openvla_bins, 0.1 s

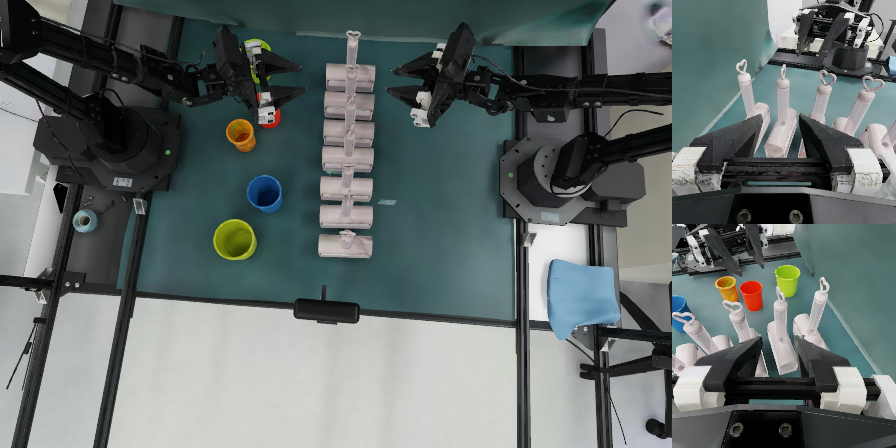R 115 -273 784, -86 -26 44, 37 -91 18, 35. L -73 -283 796, 96 -18 21, 22 96 -19, 40. Camera 901, 1 -20 -98

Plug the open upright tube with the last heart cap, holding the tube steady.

130 129 128 128 128 128 140 126 129 127 128 128 128 156
